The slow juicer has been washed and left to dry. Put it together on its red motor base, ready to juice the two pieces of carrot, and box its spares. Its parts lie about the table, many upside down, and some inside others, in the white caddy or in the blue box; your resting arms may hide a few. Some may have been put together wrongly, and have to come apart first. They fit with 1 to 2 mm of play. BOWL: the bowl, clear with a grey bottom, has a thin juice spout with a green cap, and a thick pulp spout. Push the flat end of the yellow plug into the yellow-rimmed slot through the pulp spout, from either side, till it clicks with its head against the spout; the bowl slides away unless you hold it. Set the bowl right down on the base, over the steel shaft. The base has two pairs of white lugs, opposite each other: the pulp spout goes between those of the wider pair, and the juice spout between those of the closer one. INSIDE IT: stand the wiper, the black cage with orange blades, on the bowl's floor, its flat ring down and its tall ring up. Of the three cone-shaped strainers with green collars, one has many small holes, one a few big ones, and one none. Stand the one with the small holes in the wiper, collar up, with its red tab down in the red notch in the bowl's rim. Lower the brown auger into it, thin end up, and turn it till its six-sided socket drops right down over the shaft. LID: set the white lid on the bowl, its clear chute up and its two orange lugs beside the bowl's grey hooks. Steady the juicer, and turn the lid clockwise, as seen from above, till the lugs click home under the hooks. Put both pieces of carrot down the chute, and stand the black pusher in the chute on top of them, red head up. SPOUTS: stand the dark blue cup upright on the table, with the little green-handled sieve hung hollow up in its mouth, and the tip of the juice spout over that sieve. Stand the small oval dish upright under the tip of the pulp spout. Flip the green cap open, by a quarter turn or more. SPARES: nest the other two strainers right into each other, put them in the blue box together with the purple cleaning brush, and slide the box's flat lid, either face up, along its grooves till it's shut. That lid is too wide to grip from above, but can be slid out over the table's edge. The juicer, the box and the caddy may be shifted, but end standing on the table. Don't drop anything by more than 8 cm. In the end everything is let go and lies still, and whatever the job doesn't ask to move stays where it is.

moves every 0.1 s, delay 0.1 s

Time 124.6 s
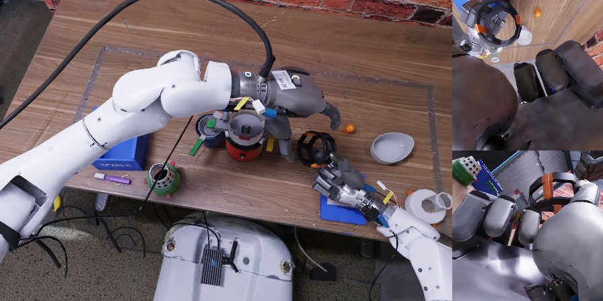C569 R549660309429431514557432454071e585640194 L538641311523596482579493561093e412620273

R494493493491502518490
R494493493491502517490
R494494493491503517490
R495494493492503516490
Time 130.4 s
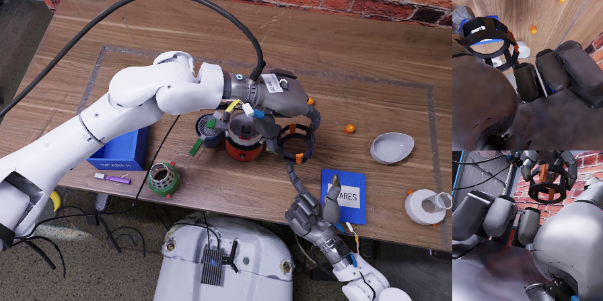C569 R546664298478416550581456462091e568645174 L531650317516598487581495559075e410618273

R508502500499503487500 L470495524504500505490
R509502500499503487500 L470496525504499506490
R510502501499502487500 L470497525504499506490
R510502501499502486500 L470499525504500505490
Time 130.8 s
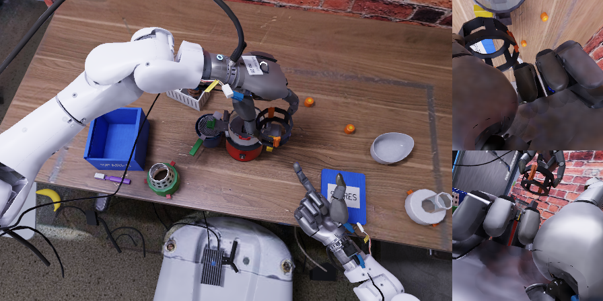C569 R549665299465422552571442460091e569643170 L520649326509599492581498559075e406612276

R510501501499503487500 L471501524504500505490
R511502501499503485500 L477509520504500505490
R513504501499503482500 L482517515504500506490
R516503502499504481492 L490514506502500504490
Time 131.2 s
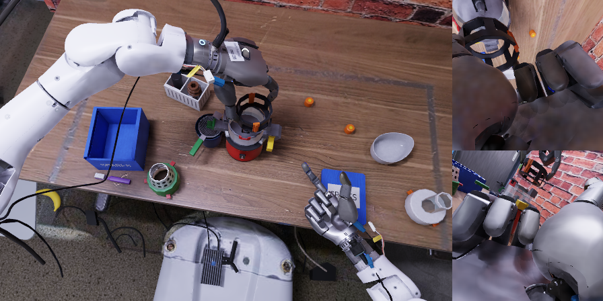C569 R553666300452432555555428459091e571641167 L510650335502600498581500559075e404608277

R516503502499504481492 L496506500
R516503502499504481491 L499501499
R517503502499504481494 L499502498
R516503502499503481493 L499502498
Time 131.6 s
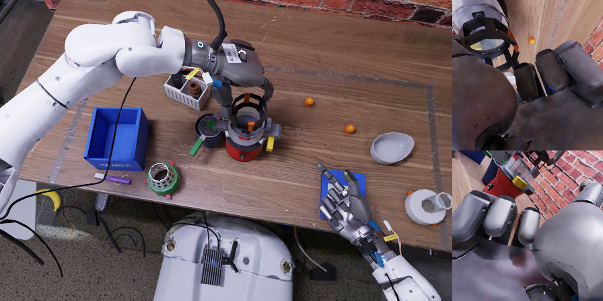C569 R560669301437450559528414457080e574638163 L509652336500600499581501559075e404608277

R516503502499503481495 L499502499
R517503503499504481493 L499502499
R517504503499504481495
R516504503499503481493
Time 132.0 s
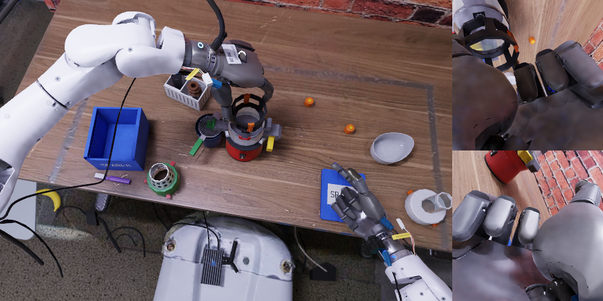C569 R566671303429468563504409458070e576636161 L508653336500600499581501559075e404608277

R516504503498503481494
R516504503499504481493
R516503503499504481495
R514504502499503482493
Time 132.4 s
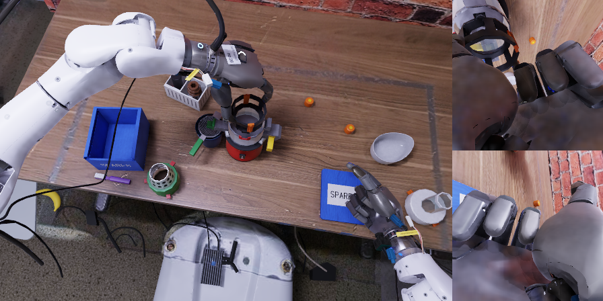C569 R573673304427490568476411461059e578634159 L508653336499600499581501559075e404608277

R514504503499503481495
R514506503498503481493
R513505503498503482495
R512505504499503482493
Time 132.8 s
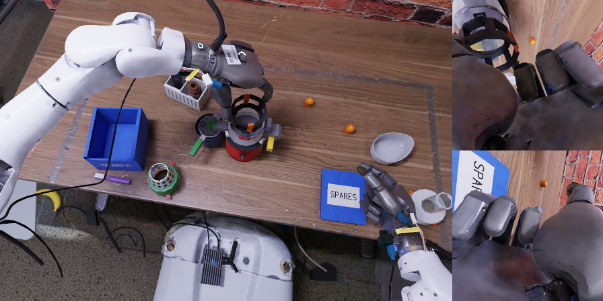C569 R580675306431511571450421464048e580633159 L508653336499600499581501559075e404608277

R512505504499503482494
R511506504499503482492e509496503
R512505505499503482495
R511505505498502482493
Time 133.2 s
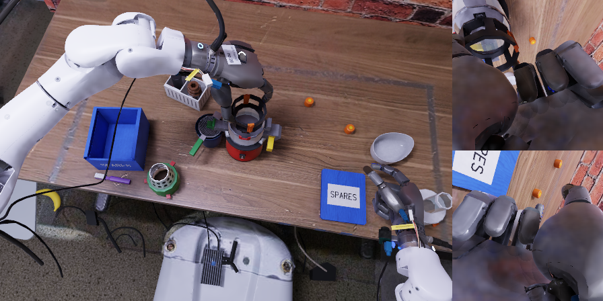C569 R587678307442532575427439470035e582632160 L508653336499600499581501559075e404608277

R511505505498503482494
R510505505499503481495
R509507505499503482500
R509509505498503482500
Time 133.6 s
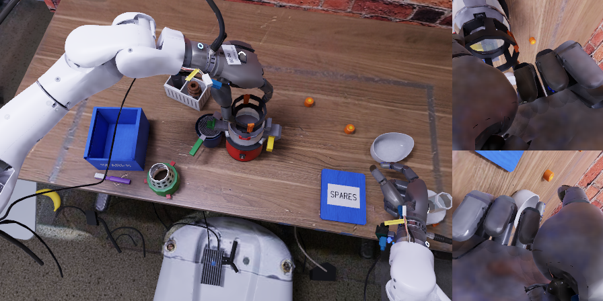C569 R592680309455547576413459474027e585632163 L508653336499600499581501559075e404608277

R509509506498503482500
R508508507499503482500
R506508507499503483500
R502507504498501490500
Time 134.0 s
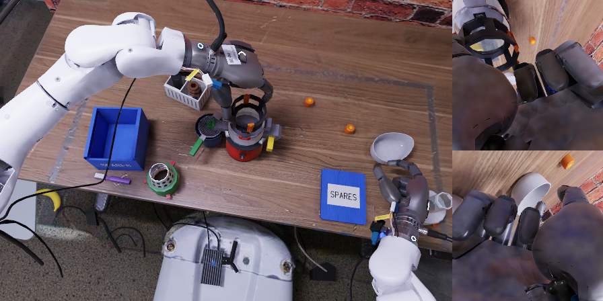C569 R597682311474558577404483479026e585634168 L508653336499600499581501559075e404608277

R501506505498501492500
R504504505499502489500
R502505505500502490500
R501505503500501493500
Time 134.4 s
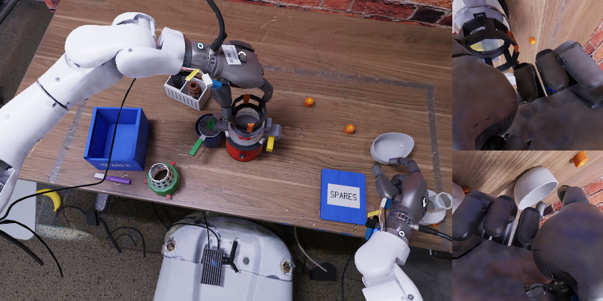C569 R599684313484562577402498482026e585636173 L508653336499600499581501559075e404608277

R501505504499501493500
R501505505499502492500e486511508
R500504505499502493500e484511506
R499505502
